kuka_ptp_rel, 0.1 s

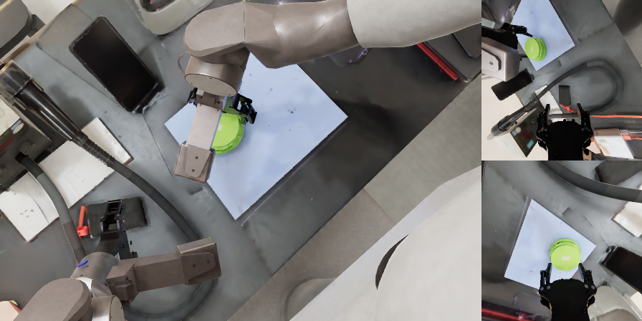R joints 44 19 -87 -66 -26 20 60, 360 -74 44, 0 0 -100, 86 51 0, 68. L joints -56 57 116 -110 14 27 -17, 297 159 113, 30 -29 -91, -79 46 -41, 69. Camera 136 79 1041, 14 -12 -98, -65 -76 0

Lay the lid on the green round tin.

R: PTP_REL {A1 0.01, A2 -0.10, A3 0.01, A4 0.32, A5 0.03, A6 -0.20, A7 -0.09}
R: GRIP(49.4)
L: GRIP(70.0)
